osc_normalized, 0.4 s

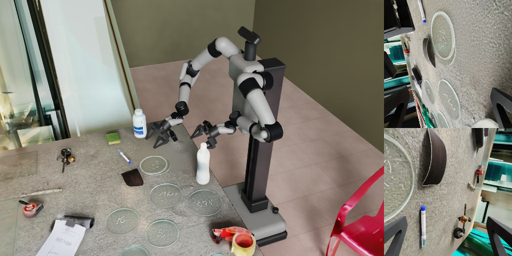R 523 15 134, 79 35 -50, 46 20 87, 89. L 298 80 120, 83 -14 -54, -53 10 -84, 89. Camera 840 1496 1251, -28 -78 -56, -94 34 0

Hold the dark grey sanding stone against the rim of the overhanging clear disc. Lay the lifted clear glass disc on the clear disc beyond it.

done
